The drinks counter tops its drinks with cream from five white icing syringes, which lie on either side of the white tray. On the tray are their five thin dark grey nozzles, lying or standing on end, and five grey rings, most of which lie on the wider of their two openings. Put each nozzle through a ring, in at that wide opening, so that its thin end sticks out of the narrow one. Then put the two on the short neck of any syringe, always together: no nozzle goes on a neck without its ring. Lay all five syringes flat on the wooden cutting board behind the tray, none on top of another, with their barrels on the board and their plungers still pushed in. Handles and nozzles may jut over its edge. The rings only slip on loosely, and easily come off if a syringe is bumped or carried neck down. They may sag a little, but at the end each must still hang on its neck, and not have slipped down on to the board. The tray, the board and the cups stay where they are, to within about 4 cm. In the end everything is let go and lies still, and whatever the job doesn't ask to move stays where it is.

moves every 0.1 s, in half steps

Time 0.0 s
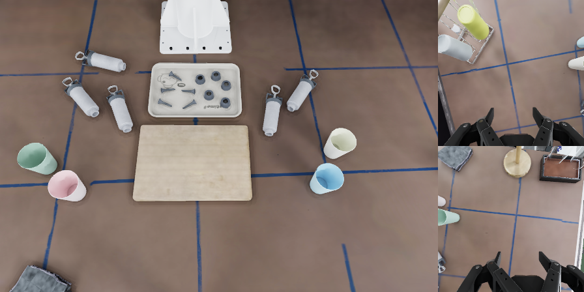C566 R289649329498600499402498483089 L688648356502600508401501514088

R509500505500500500474 L491500504500500500474
R518500509500500500474 L480500507500500500474
R546500525500502500474 L449500519500498500474
R569500537 L422500528
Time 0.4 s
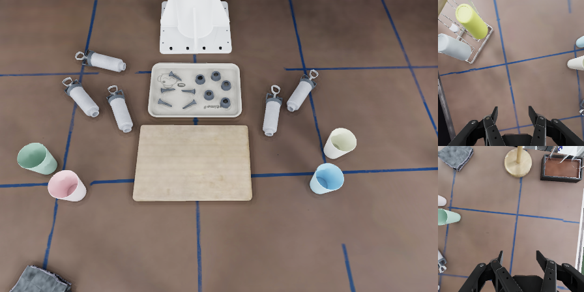C566 R291649330498600499401498483071 L686648357502600508401501514067

R608500558500502500483 L383502544497496501490
R638500573 L349502557
R666500588500504500500 L319502569497494501500
R687500600 L298500577497492501500
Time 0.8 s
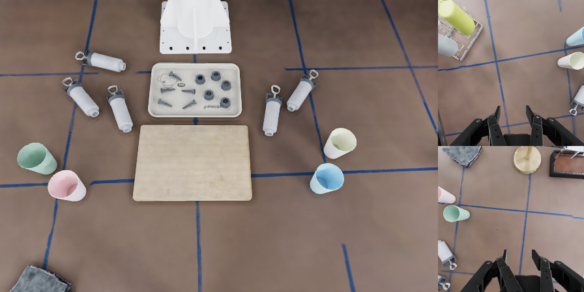C566 R306649338498600499401498484063 L670648363502600507401501512063

R699500608501506498500 L286500581497492501500
R706500612 L276500585497492501500
R709500614 L274500586496492500500
R711498615499506497500 L273500588496492500500
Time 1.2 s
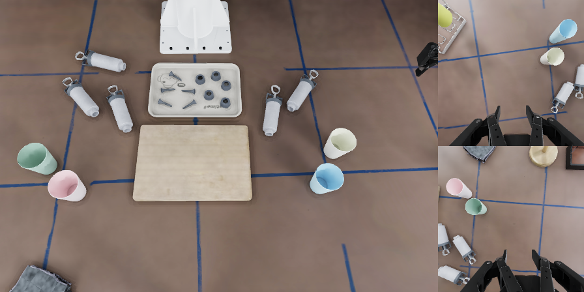C566 R331649351498600500401498486063 L643649373502600506400501508063

R711498615 L272500589495492501500
R711498615 L272500589496492502500
R711498615499506497500 L270500588496492502500
R712498618 L270500588496492502500
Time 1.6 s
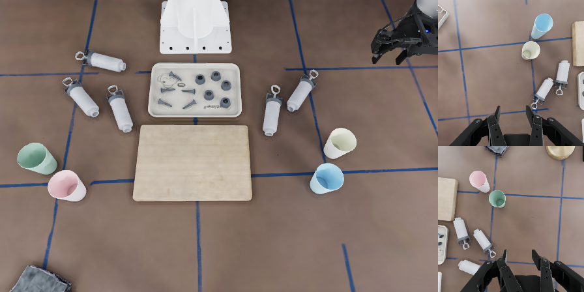C566 R356649365499600500401499488063 L616649383502600504400501505063

R712498618501506498500 L270500588496492502500
R713498616 L270500588496492502500
R713498616501506498500 L270500588496492502500
R713498616 L272500589496492502500
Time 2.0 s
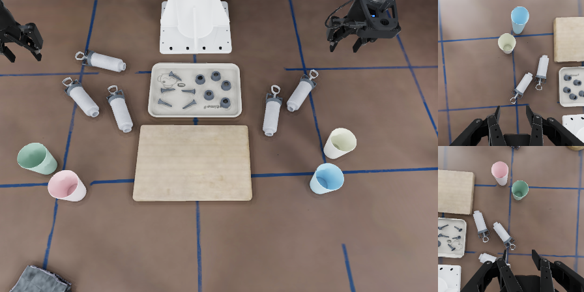C566 R382650378499600500400499491063 L588650394501600503400501501063

R713498616501506498500 L272500589497492501500
R712498618 L272500589497492501500
R705498613499506497500 L277498588497492501500
R700498610 L283498587496492502500
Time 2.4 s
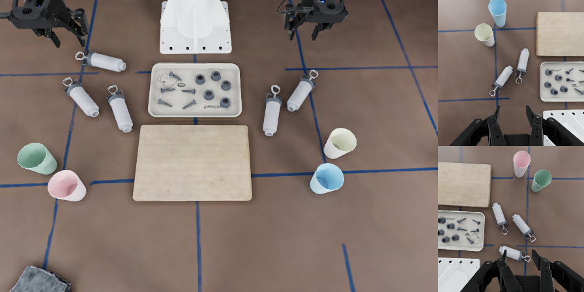C566 R407650392499600500400499493063 L561650404501600502400501498063

R675498598 L308498576496494502500
R654498585500504500500 L332498567497494501500
R617496565 L371498551
R587498550 L405500538
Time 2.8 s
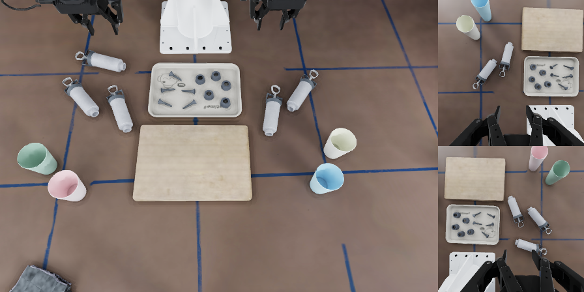C566 R426650402500600500400500494063 L540650412500600500400500496063

R555500533 L438500526
R533500520 L465500516
R517500510 L480500509
R509500505 L491500504
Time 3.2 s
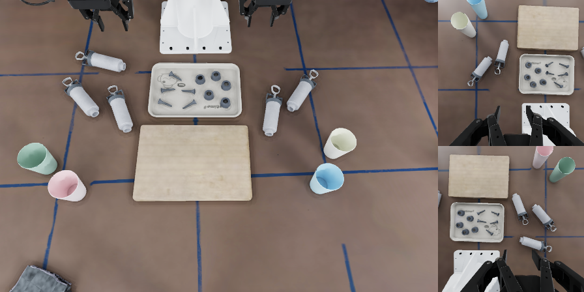C566 R431650405500600500400500495063 L534650414501600500400501495063

R503500502 L496500502
hold
hold
hold
hold
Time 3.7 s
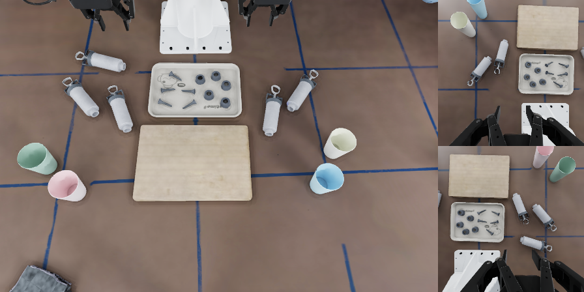C566 R432650405500600500400500495063 L534650415501600500400501495063

L496506495499494502488
L492510493499488502488
L480526483499472502488
L470540475500458500490
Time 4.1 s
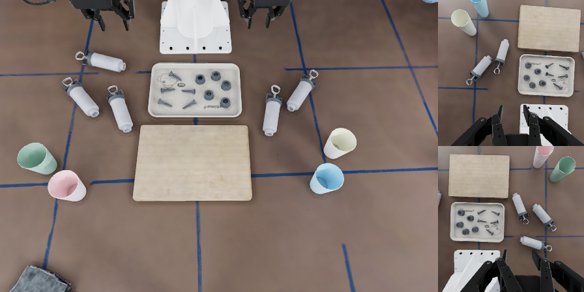C566 R432650405499600500400499495063 L533651414500600500401500490051

L455562462500434500500
L441578451500416500500
L429598439500396500500
L418612430500382500500
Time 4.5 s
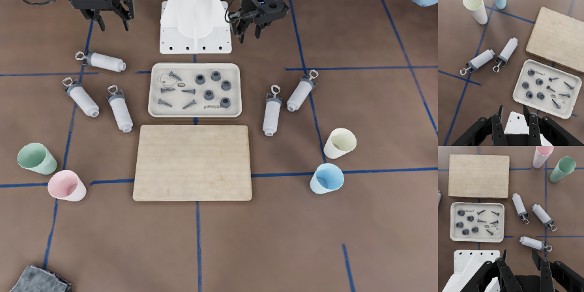C566 R432650405500600500400500495063 L526660409500600500409500458051

L417618429500380500500
L417620429499380502500
L431616440499400502500
L444614453499420502500
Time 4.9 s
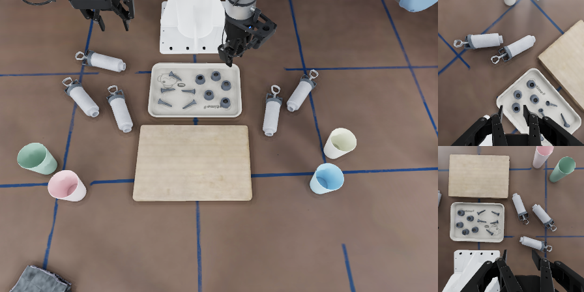C566 R432650405500600500400500495063 L517675401500600500439500421051

L464596467500446500500
L477578479500468500500
L488552488500482500500
L494532494500492500500
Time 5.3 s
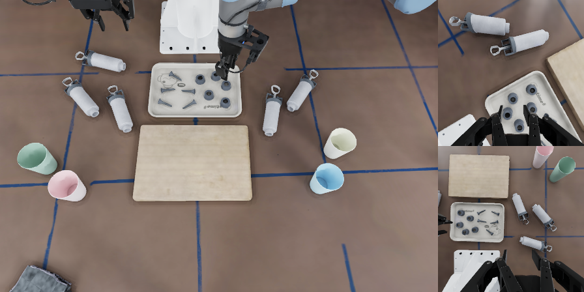C566 R432650405500600500400500495063 L513685398500600500454500411051

L498516496
L498508499
hold
hold
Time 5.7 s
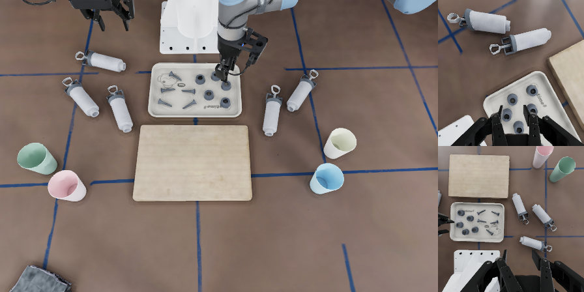C566 R432650405500600500400500495063 L513686397500600500455500411051

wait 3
L498506499
L498514499
L498538499
L498558499
L498570499
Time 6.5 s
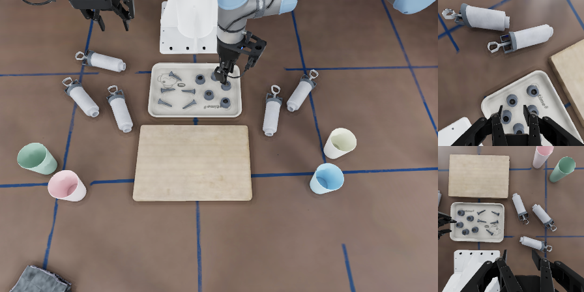C566 R432650405500600500400500495063 L513690397500600500454500411051

L500574500
L500564500
L502554501
L502536501
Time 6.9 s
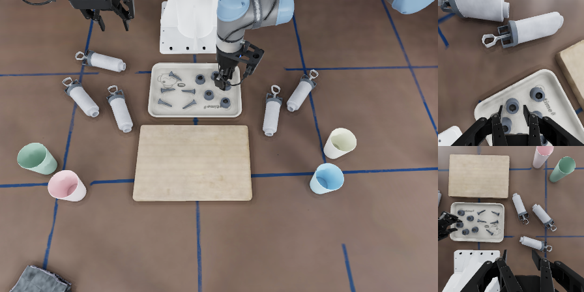C566 R432650405500600500400500495063 L512698397500600500454500411051

L502522501
L502512501
L502506501
hold
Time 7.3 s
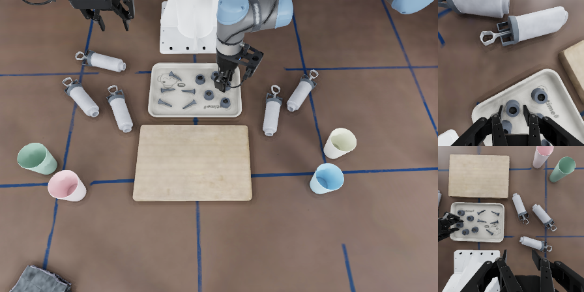C566 R432650405500600500400500495063 L512700397500600500454500411051

hold
hold
hold
R506506501500496500474 L501498498500500500460
R511512502500490500474 L501498498500500500460
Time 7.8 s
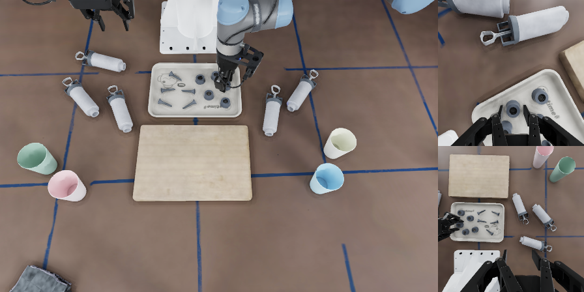C566 R432650405500600500400500494063 L513700397500600500455500411051

R528526503502474501474 L500498500500500500460
R543542502504460505490 L500500500
R567564505505438508483 L500498500500500500465
R585582506508420510500 L498498499500500500469
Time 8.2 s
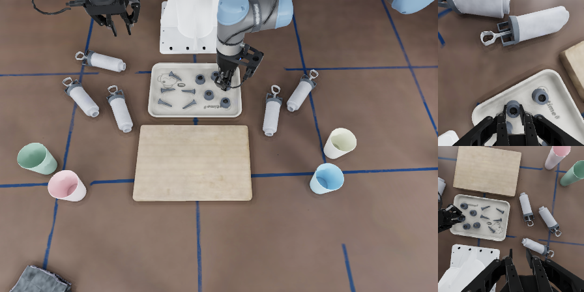C566 R437654406498600501402499479037 L513700397500600500455500411033

R606602510512400512500 L498486499500500500469
R621616512514386511500 L498476499500500500469
R624620511517382510500 L498444499
R624622511519384511500 L498416499
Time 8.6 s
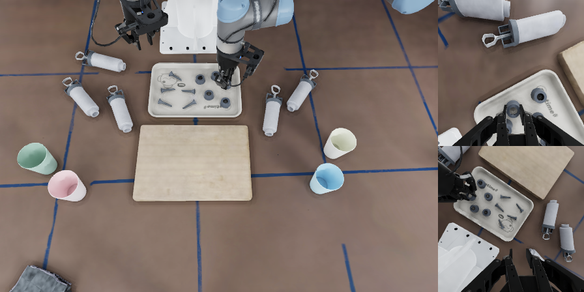C566 R450667407492600504421496439036 L513697397500600500455500411033

R602618510516404508500 L501390494499508502490
R582616507515424507500 L504372489499518502490
R555598505510450503500 L514366476500544500490
R533582503506468501500 L522364464500566500490
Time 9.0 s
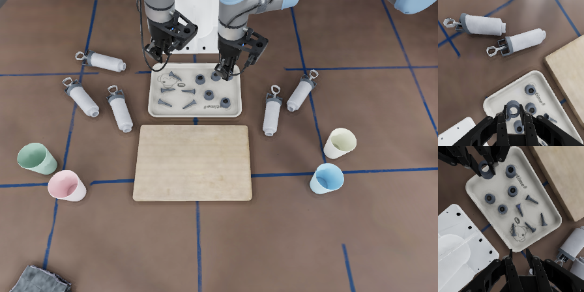C566 R461680408488599507446499416036 L514683396500600500448500415033

R520556502503482502500 L533356450500594500490
R508534502502490501500 L539348439500614500490
R504520500 L543340432500628500490
R502510501 L545334429500634500490
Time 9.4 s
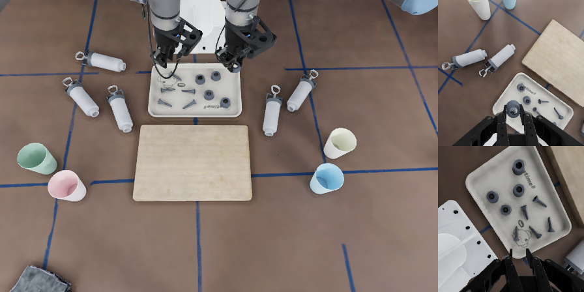C566 R462685408487599507451500413036 L518665389500600500416500446033

R500506500 L546330427500638500490
L547330426500640500490
L545336429500636500490
L544342431500630500490
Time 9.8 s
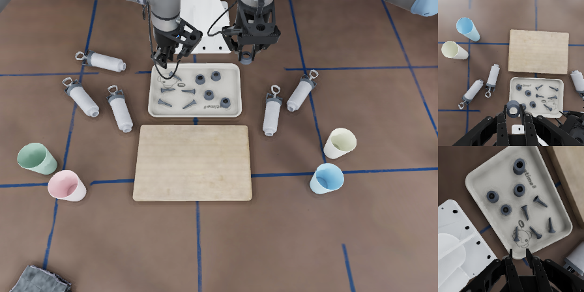C566 R462686408487599507452500412036 L524645380501600500400501500033

L538362441500614500490
L534380448500598500490
L524408461500574500490
L517432471500556500490
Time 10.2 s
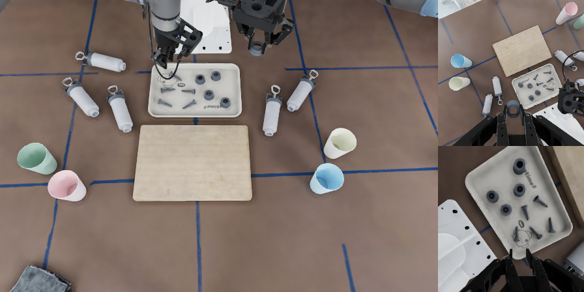C566 R462686408487599507452500412036 L528630374501600500409501542033

L511456481500536500490
L504474489500522500490
L501486494500510500490
L500492496
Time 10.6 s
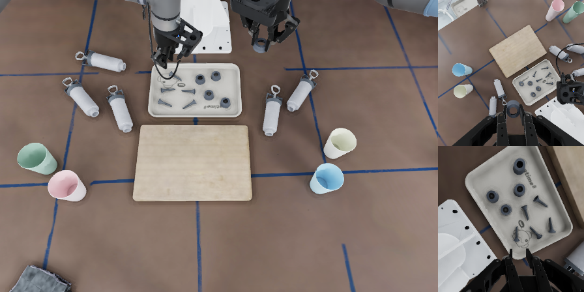C566 R462686408487599507452500412036 L529626372501600500415501552033

L499496497
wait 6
R502508501
R501516503
R501540503
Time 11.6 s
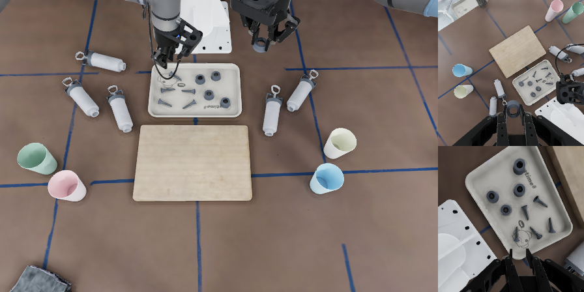C566 R463686408487599507452500412036 L529626372501600500415501552033

R501564503
R501574503
R501578503
R499568502
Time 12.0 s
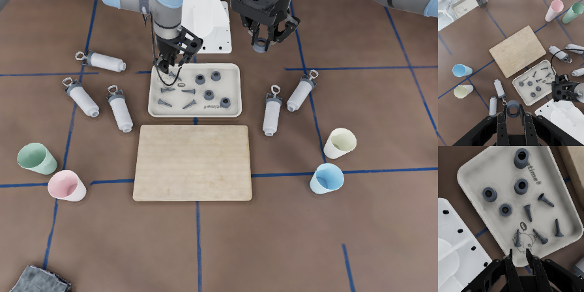C566 R463694408487599507452500412036 L529626372501600500415501552033

R499558502
R499540502
R500526500
R500516500
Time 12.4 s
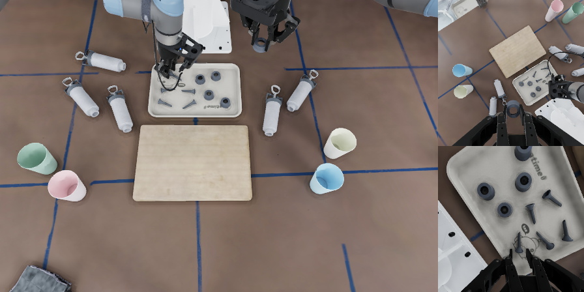C566 R463699408487599507452500412036 L529626372501600500415501552033

R500510500
R500506500
R500504500
hold
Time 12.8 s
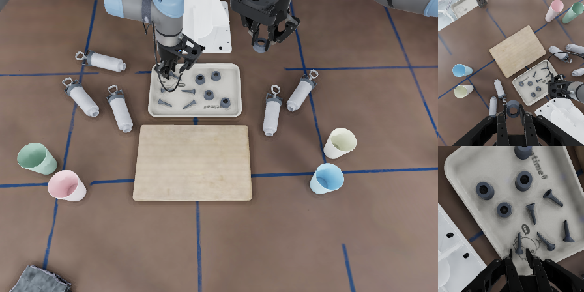C566 R463700408487599507452500412036 L529626372501600500415501552033

hold
hold
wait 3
R500498500500502500464 L490496501
R500498500500502500464 L479492504
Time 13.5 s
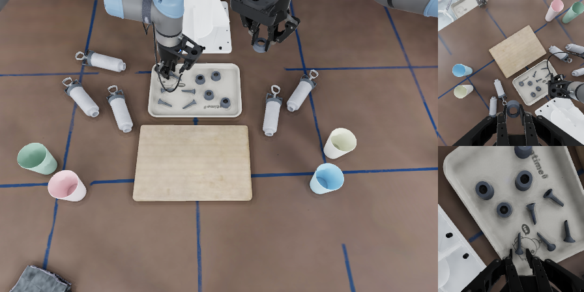C566 R463700408487599507452500413036 L529626372501600500415501552033

R500498500500502500464 L446478508
L418466509
R500498500500500500474 L375450514
R500498500500500500481 L340436518
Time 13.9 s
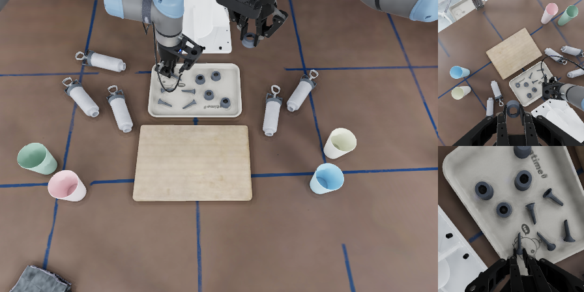C566 R463700408487599507451500413020 L520622373501600500415501552033

R500490500500500500481 L316438511499502502490
R500482500500500500481 L301442502
R500454500 L313460486
R500428500 L327476473
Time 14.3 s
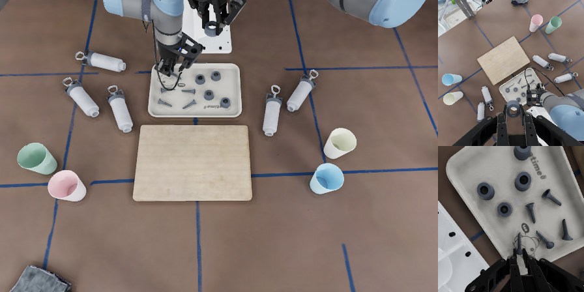C566 R462698409486599507451500413020 L497616373500600500415500553033

R503394495498500496490 L364488470
R506368490495500490490 L396498471
R515364472483500474490 L433500479
R521366454473500456490 L460500485
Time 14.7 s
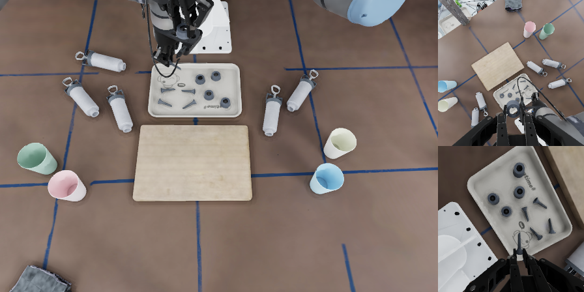C566 R464684407491599505451500413020 L484616370500600500415500553033

R528374433457502435490 L479500492
R539378416447502417490 L489498496
R545380406439502403490 L494498499
R550378402437502395490 L496498500
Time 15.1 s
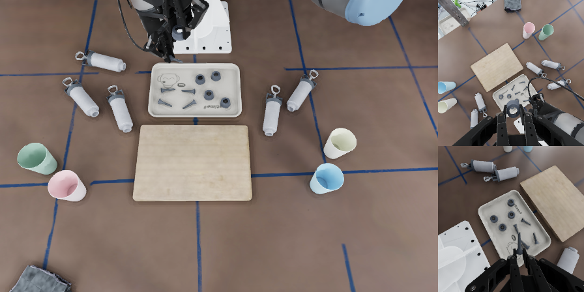C566 R468670398523596484450498413020 L482616369500600500415500553033

R549376399435504391490 L496498500
R547374398436504389490
R543376397436504389490
R537380399435504391490
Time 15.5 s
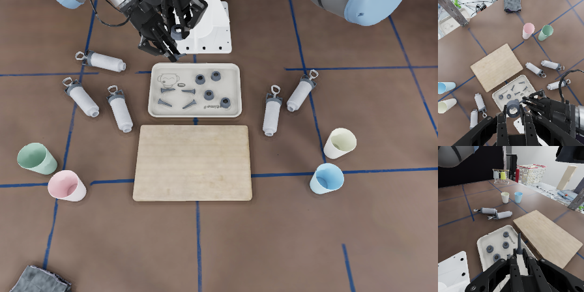C566 R476655386561569462449498414020 L482615369500600500415500553033

R534384401438502393490
R530388404439502396490
R525400415446502407490
R518410422452502417490
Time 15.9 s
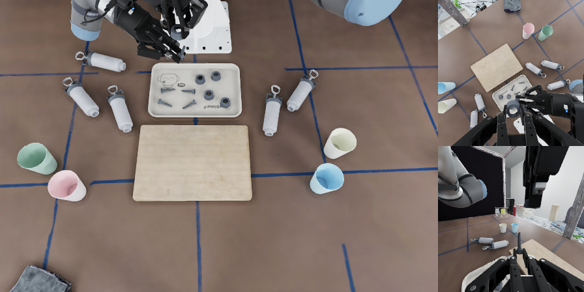C566 R481642375581529450448499415020 L482615369500600500415500553033

R512432442464502436490
R507450457472502453490
R503470472482502471490
R501484482489502484490
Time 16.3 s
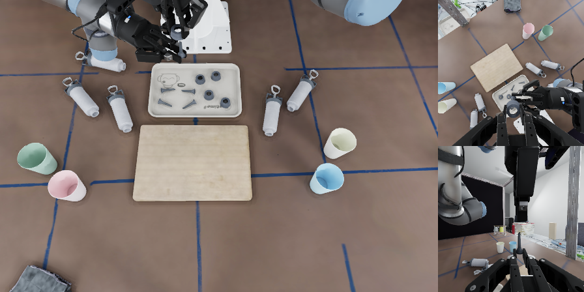C566 R482635369585503447447500415020 L482615369500600500415500553033

R499494490493500491490
R499498495
R498500496
hold
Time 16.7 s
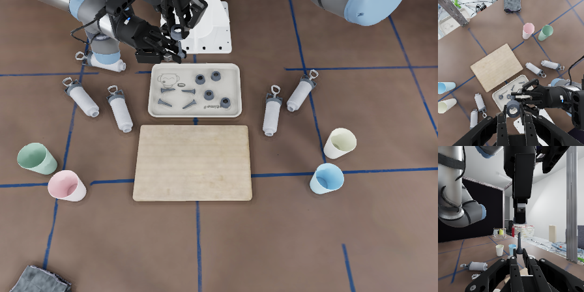C566 R482634369585500447447500415020 L482615369500600500415500553033

hold
hold
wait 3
L500508500
L497516501
